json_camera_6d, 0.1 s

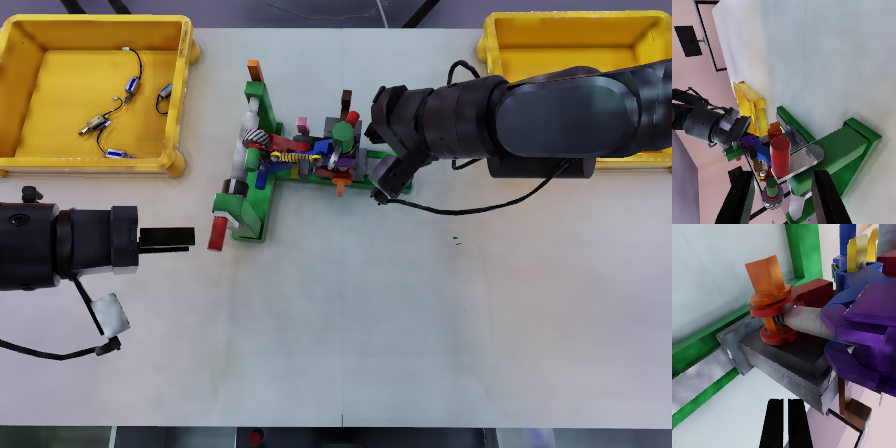R 56 -136 550, -63 -10 77, -63 -51 -58, 0. L -184 20 450, 86 -2 50, -49 19 85, 39. Camera 602, 0 -29 -96
{"right": {"position": [0.056, -0.136, 0.550], "rotation": [-0.453, 0.854, -0.256, -0.635, -0.511, -0.580], "gripper": 0.000}, "left": {"position": [-0.184, 0.020, 0.450], "rotation": [0.110, 0.981, -0.158, -0.492, 0.192, 0.849], "gripper": 0.039}}

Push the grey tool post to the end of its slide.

{"right": {"position": [0.049, -0.136, 0.549], "rotation": [-0.451, 0.854, -0.260, -0.631, -0.511, -0.584], "gripper": 0.000}, "left": {"position": [-0.184, 0.020, 0.450], "rotation": [0.111, 0.981, -0.160, -0.492, 0.194, 0.849], "gripper": 0.039}}
